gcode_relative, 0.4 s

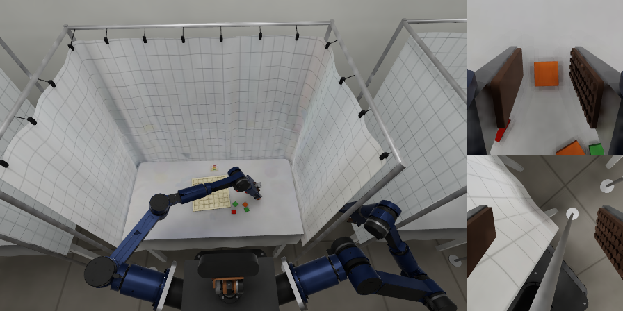R 234 -501 303, 28 1 -96, -64 -74 -20, 63. L 459 -174 66, 8 -44 -90, -99 -17 0, 32. Camera -118 -6 1337, 55 -2 -83, -4 -100 0

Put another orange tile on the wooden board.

T1 G91 G1 X0.0 Y0.0 Z0.0 A0.0 B0.0 C0.0 S63.5
T2 G91 G1 X1.8 Y0.2 Z-21.1 A0.0 B0.1 C1.1 S32.9
